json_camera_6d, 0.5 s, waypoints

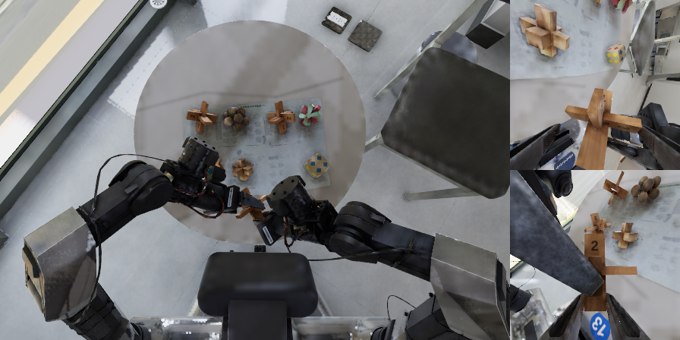R 15 115 587, -54 8 84, 72 -47 51, 25. L -23 90 579, 72 34 60, 69 -22 -69, 94. Camera 1161, -2 -15 -99
{"right": {"position": [0.015, 0.115, 0.587], "rotation": [-0.432, -0.881, -0.193, 0.724, -0.467, 0.507], "gripper": 0.025}, "left": {"position": [-0.023, 0.090, 0.579], "rotation": [0.099, -0.914, 0.393, 0.686, -0.223, -0.693], "gripper": 0.094}}

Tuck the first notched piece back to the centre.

{"right": {"position": [0.014, 0.114, 0.585], "rotation": [-0.430, -0.881, -0.197, 0.722, -0.466, 0.511], "gripper": 0.000}, "left": {"position": [-0.025, 0.086, 0.577], "rotation": [0.093, -0.913, 0.397, 0.694, -0.226, -0.683], "gripper": 0.094}}
